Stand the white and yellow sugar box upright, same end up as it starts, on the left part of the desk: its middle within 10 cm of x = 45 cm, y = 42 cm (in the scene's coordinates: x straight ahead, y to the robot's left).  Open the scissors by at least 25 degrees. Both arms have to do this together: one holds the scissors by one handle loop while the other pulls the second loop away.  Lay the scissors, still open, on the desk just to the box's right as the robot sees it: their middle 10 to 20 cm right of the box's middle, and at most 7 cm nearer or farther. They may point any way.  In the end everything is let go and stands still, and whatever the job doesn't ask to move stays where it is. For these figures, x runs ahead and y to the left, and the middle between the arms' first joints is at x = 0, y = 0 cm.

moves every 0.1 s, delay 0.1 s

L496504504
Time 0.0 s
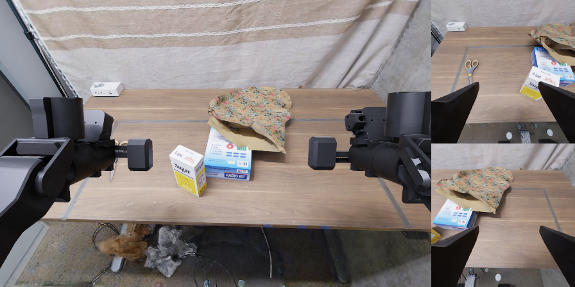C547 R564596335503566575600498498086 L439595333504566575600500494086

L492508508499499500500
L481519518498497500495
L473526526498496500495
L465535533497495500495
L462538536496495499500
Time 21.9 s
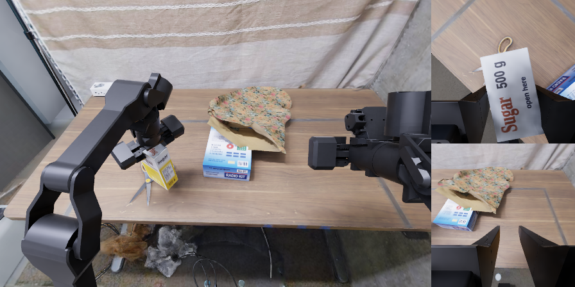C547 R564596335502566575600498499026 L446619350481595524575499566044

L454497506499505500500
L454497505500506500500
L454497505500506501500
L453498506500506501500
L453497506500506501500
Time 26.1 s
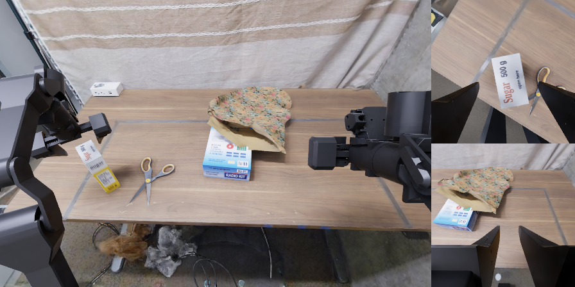C547 R564596335502566575600498499026 L398616353486596524587500550086

done
